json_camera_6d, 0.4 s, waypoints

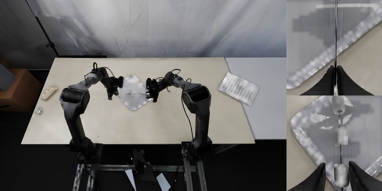R 31 -4 1004, -57 42 70, 1 -86 52, 29. L -176 -14 1009, 26 49 83, -3 86 -50, 2. Camera 930, 0 -51 -86
{"right": {"position": [0.031, -0.004, 1.004], "rotation": [-0.818, -0.307, -0.486, 0.013, -0.855, 0.518], "gripper": 0.029}, "left": {"position": [-0.176, -0.014, 1.009], "rotation": [0.964, -0.106, -0.243, -0.032, 0.864, -0.502], "gripper": 0.002}}

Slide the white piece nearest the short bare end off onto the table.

{"right": {"position": [0.032, -0.006, 1.007], "rotation": [-0.821, -0.311, -0.479, 0.028, -0.859, 0.511], "gripper": 0.029}, "left": {"position": [-0.176, -0.014, 1.009], "rotation": [0.964, -0.106, -0.243, -0.031, 0.864, -0.502], "gripper": 0.000}}
